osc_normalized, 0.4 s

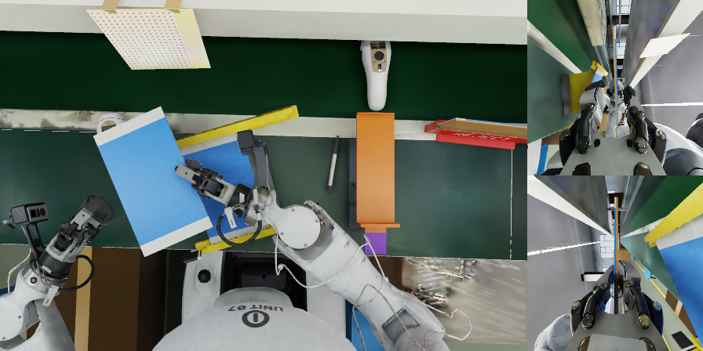R 326 153 256, 44 90 0, -1 0 -100, 6. L 258 311 255, 82 -58 0, 0 0 100, 30. Camera 298 -12 962, 3 1 -100, 0 -100 -1

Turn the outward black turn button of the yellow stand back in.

[-0.004, 0.013, 0.002, 0.000, 0.000, 0.000, 1.00, 0.056, -0.032, -0.002, -0.013, 0.014, 0.003, 0.50]
